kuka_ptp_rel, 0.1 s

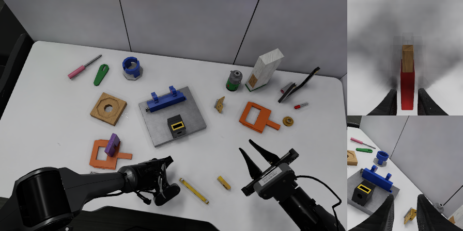R joints -10 66 -24 -76 -54 27, 293 -192 266, 73 65 -20, 67 -63 40, 22. L joints -56 117 -65 24 46 66, 246 55 20, 19 18 -97, -67 74 0, 20. Camera 101 -46 870, 38 6 -92, 16 -99 0

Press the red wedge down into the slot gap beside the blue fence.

R: PTP_REL {A1 0.78, A2 0.34, A3 -0.18, A4 1.00, A5 0.45, A6 -0.38}
R: GRIP(23.3)
L: GRIP(26.4)
